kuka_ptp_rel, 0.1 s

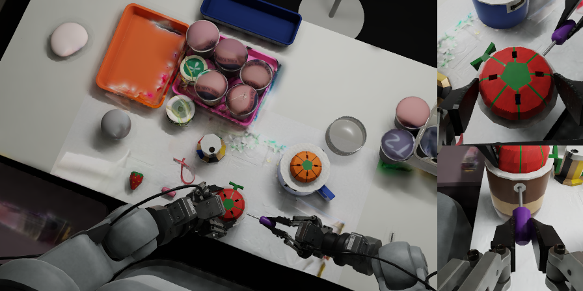R joints -69 57 2 78 -1 17 -57, 250 -38 91, 2 85 -53, 100 -3 0, 17. L joints 92 -60 -5 -110 1 27 15, 251 62 111, 42 -45 -78, -73 -69 0, 72. Camera 141 41 1317, 19 7 -98, 36 -93 0

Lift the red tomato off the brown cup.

R: PTP_REL {A1 -0.24, A2 -1.24, A3 0.80, A4 -0.73, A5 1.05, A6 1.42, A7 -0.90}
R: GRIP(0.0)
L: GRIP(31.1)
